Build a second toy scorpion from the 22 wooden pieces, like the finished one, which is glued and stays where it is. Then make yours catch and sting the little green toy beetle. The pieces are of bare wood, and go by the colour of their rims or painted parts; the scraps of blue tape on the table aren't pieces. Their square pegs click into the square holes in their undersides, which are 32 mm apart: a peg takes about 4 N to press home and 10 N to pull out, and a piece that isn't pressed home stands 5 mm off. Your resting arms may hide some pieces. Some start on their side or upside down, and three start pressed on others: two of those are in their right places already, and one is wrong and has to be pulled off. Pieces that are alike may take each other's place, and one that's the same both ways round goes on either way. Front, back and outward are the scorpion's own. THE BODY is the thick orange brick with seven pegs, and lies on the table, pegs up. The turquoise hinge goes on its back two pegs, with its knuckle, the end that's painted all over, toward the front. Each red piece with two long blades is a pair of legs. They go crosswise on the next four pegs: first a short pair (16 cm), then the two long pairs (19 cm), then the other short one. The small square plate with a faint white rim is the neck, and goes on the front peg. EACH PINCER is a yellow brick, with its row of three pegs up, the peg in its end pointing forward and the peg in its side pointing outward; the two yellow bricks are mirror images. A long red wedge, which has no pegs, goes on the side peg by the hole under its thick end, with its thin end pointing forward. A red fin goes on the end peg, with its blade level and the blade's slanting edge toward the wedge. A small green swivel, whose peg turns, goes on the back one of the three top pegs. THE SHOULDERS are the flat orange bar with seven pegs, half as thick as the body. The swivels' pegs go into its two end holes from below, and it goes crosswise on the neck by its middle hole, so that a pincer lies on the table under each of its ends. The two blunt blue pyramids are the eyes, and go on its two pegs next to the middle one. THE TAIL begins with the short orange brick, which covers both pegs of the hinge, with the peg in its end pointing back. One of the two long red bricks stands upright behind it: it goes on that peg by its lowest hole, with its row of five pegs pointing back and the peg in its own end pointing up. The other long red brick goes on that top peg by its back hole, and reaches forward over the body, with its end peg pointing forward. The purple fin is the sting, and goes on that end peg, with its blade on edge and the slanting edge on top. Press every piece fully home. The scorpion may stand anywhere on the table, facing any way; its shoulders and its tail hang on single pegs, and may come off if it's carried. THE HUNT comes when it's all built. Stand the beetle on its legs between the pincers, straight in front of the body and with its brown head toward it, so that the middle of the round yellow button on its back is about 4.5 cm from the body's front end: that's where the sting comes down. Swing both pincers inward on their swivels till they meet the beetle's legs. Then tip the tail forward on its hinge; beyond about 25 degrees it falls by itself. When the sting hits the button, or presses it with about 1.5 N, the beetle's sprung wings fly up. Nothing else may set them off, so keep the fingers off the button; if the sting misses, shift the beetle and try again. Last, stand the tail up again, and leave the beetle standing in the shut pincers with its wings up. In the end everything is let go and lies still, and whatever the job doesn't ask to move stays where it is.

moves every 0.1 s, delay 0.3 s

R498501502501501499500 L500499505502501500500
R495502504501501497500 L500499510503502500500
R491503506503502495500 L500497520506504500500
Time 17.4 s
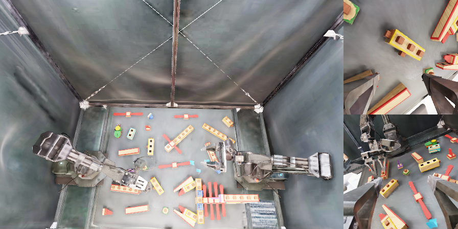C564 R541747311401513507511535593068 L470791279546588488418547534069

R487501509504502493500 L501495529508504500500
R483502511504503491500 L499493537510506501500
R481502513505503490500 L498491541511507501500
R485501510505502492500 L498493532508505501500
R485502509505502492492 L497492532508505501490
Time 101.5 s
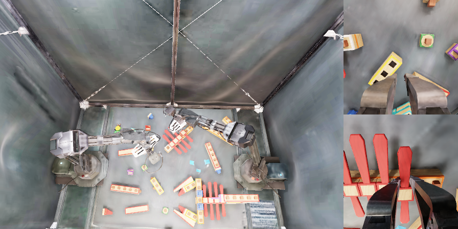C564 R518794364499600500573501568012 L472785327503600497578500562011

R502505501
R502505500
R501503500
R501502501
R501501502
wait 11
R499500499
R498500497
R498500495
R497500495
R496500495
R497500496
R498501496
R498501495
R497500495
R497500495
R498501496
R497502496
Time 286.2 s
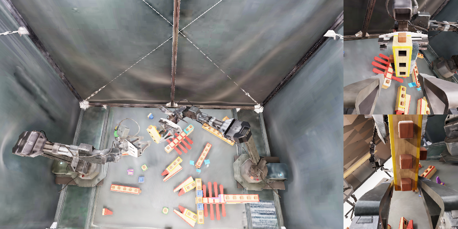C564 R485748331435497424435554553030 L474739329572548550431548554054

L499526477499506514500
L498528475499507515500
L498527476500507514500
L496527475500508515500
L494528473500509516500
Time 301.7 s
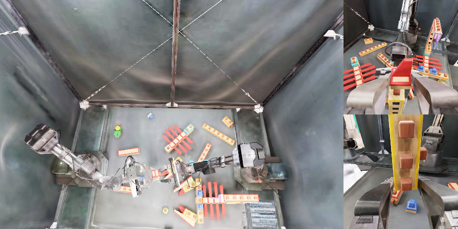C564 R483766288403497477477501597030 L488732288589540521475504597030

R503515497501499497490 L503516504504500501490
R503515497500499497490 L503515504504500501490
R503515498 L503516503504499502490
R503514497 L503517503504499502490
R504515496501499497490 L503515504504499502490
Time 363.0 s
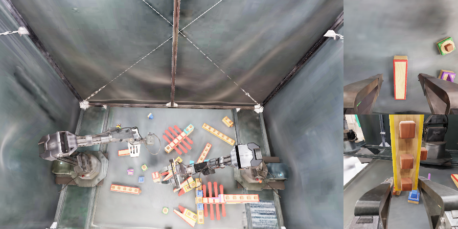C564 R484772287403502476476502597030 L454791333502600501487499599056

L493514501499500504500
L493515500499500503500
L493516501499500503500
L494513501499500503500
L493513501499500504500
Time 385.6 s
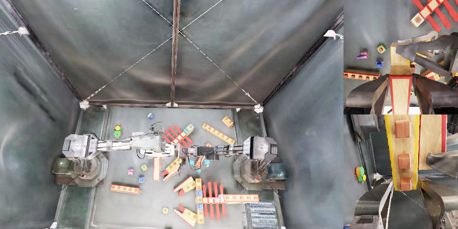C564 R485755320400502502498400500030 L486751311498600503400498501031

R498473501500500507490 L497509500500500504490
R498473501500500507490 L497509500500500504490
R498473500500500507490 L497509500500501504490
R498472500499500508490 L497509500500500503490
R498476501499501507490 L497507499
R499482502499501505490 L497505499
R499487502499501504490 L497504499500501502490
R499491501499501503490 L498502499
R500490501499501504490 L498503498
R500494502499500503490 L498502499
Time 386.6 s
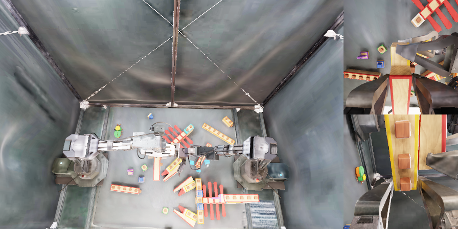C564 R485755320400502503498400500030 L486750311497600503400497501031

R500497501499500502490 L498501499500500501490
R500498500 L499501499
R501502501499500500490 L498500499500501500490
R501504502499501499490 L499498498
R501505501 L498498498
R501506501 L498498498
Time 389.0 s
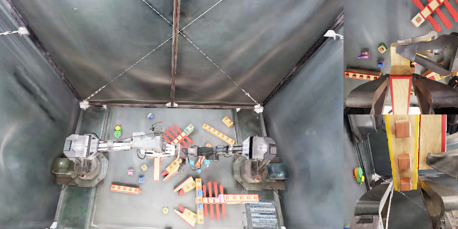C564 R485755320400500502500400501030 L486750311496600503400496501031

R500498502 L499501499500500500517
R500499502 L498502500500500501514
R500496502 L499502500
R500496502 L499502500
R500496502
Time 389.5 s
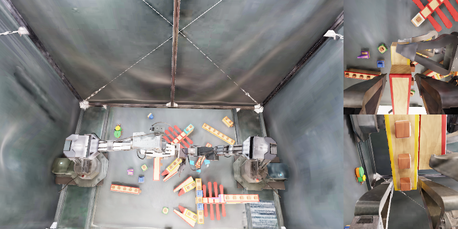C564 R485755320400501503499400501030 L486750311496600503400496501045

R500496502
R500495502 L500497499
R500495502 L499492499
R500496501 L500483499
R500496502 L500479499
R500497502 L497472499
R500495502 L493469498500501501500
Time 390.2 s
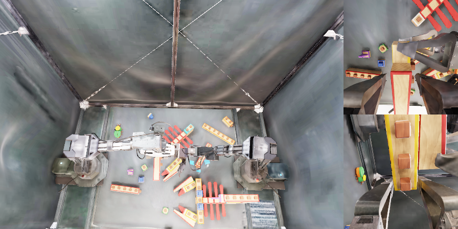C564 R485755320400501503499400501030 L485748311496600503400496501046

R500495502 L480474497499503501500
R500495502 L469482496499504501500
R500496502 L467487496499504500500
R499498503499501500490 L463494496499504500500
R497499504498501500490 L461499495499504500500
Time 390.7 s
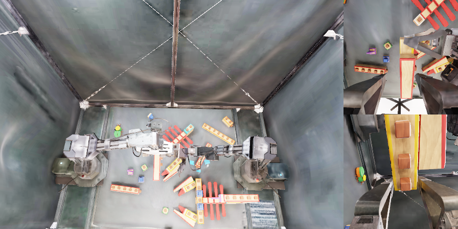C564 R485755320400501503499400501030 L480735310497600503400497503046

R496500505498501499490 L463501496499504500500
R492503506496502497490 L463506496499504500500
R489506507495503496490 L461509496498505501500
R490505508496503496490 L469508496499504501500
R487507507494503495490 L469511497499504501500
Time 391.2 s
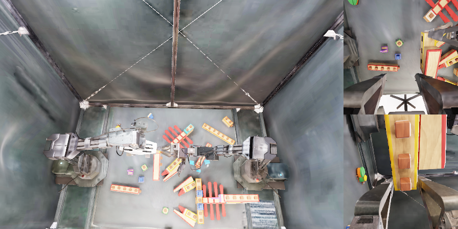C564 R485756320400503503497400503030 L466731308499600502400498508046

R484510510491504493490 L466514496499504501500
R480515511488505490490 L465518497498504501500
R479516512487506489490 L466520497498504501500
R480519512486507487490 L474524497499503502500
R481520512485508487490 L478526498499502502500
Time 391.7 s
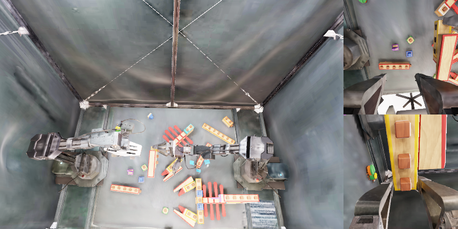C564 R480760324401512507489402513030 L450733307501600500401500514046

R484521510485509487490 L487528498499502503500
R486520509486509487490 L493529499499502503500
R488520507486509486490 L498526499
R489519507486510486490 L500523499
R492519506486510487490 L500520500
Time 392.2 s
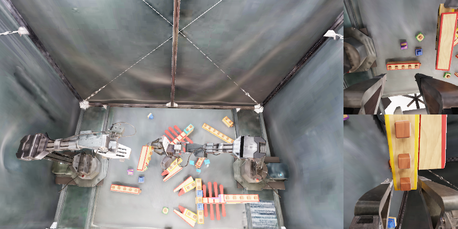C564 R472771329408537514471413539030 L440742306502600499402502518046

R493516506486511488490 L500518500
R495515504486511487490 L500513500
R496515503486511487490 L500510500
R499514501486512487490 L500508500
R499512500486512488490 L500507500
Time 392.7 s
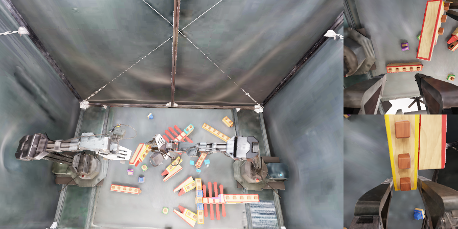C564 R469781332419557517463429560030 L440747306502600499402502518046

R501511499487512487490 L500508500
R503509498488512487490 L500508501
R504508496489513487490 L500507500
R506506496489513487490 L500508500
R507505495489512487490 L500507500
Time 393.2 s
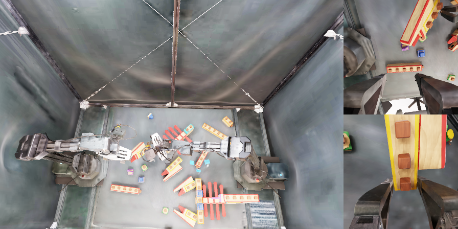C564 R470789334437576516464453581030 L440747306502600499402502518046

R509503494489512487490 L500508500
R511502494490513487490 L500508500
R511500493491513487490 L500507500
R511497492492513487490 L500508500
R512497491492512487490 L500507501
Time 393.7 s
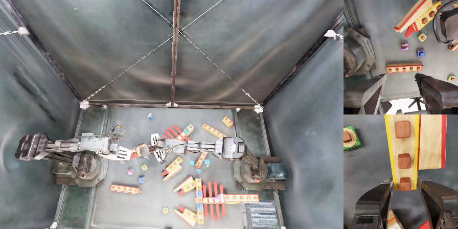C564 R475795332458590512475476594030 L440747306502600499402502518046

R512495491493511488490 L500508500
R513494491494510488490 L500508500
R512492492495510489490 L500507500
R511491491495509490490 L500507500
R510493492496508491490 L500507500
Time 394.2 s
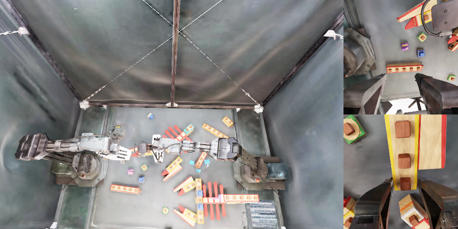C564 R481798329480598506492492599030 L440747306502600499402502518046

R510494492496507491490 L500508500
R508502493497505493490 L500508500
R507507494498504494490 L500508500
R503504496499502497490 L500507500
R500504497 L500507500
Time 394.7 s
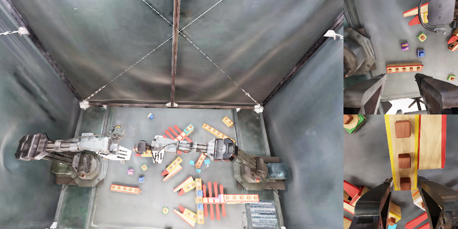C564 R487798326497600501507499600030 L440747306502600499402502518046

R498504498 L500508500
R498506499 L500508500
R500504498 L500507500
R501503498 L500507500
R501503498 L500508500
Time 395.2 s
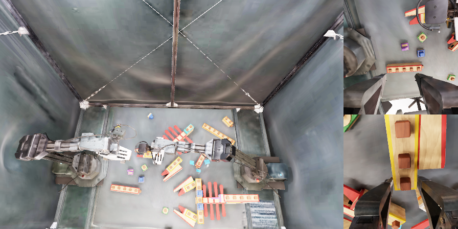C564 R488803325501600499510501599030 L440747306502600499402502518046

R500504498 L500508500
R500503498 L500507500
R500502499 L500507500
R501503498 L500508500
R501503498500498500519 L500507500
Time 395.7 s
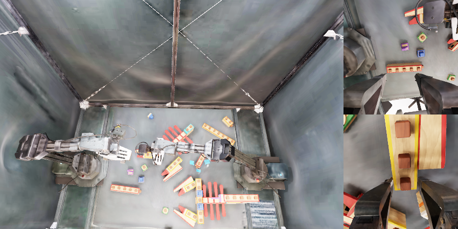C564 R488806325501600499511501599030 L440747306502600499402502518046

R501503498500498500519 L500507500
R501502498500498500516 L500508500
R501499498 L500507501
R501499498 L500508500
R502498499 L500508500
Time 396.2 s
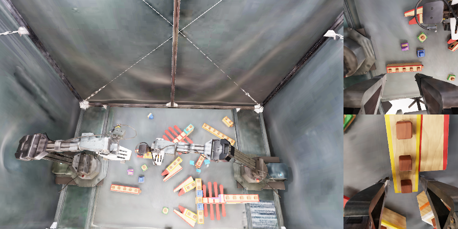C564 R488807325501600499511501599046 L440747306502600499402502518046

R502498498 L500507500
R502498499 L500508500
R501497498 L500508500
R501497499 L500508500
R501497498 L500508500
R501496499 L500508500
R501496499 L500506500
R501496499 L500505500
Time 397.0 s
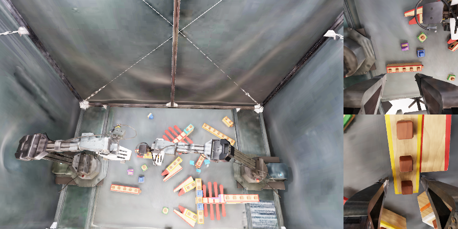C564 R488808325501600499510501599047 L440747306502600499402502518046

R500497499 L500505500
R500496499 L500505501
R500496499 L500505500
R500496499 L500505500
R500496500 L500505500
R500496500 L500505500
R500496500 L500505501
R500497500 L500504500
R500496500 L500503501
R500496499 L500503501
R500497500 L500503501
R499495500 L500503501
R500497500 L500504500
R500496499 L500503500
R500496500 L500503501
R500497500 L500503501
R499495500 L500503501
R500496500 L501503500
R500491500 L500503500
R500486500 L501502500
R499475500 L500502500
R497467499 L500502501
R496454497 L500502501
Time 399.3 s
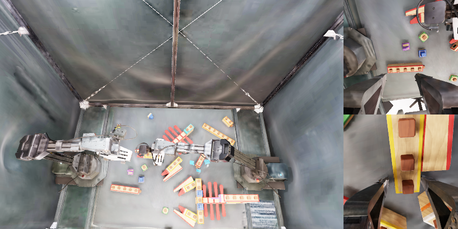C564 R489808325502600499510501599047 L439748306500600499402500519046

R497446494501498503500
R497455494501498503500
R500462484501496503500 L500502500
R505467475500494503500
R508467468500493503500
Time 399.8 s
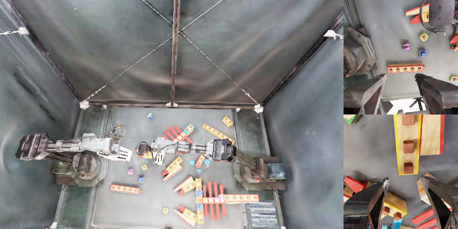C564 R490798323504600499509501600047 L439748306500600499402500519046

R512471464500492503500 L502502501
R515475464500492502500 L503503501500501500500
R516475464500492502500 L504502501500503500500
R511481476501494502500 L503501502
R513482477500494502500 L504502501500503500500
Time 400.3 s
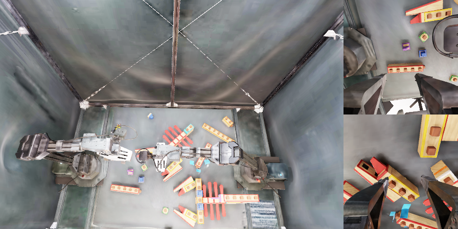C564 R493788310503600499499501600047 L440749306500600499402500519046

R518482475500494502500 L507503503500505500500
R520481473500493502500 L509502503500506500500
R522481469500492502500 L512503504500507500500
R524482468500491501500 L516503504500509499500
R521485474500493501500 L516502504500508498500
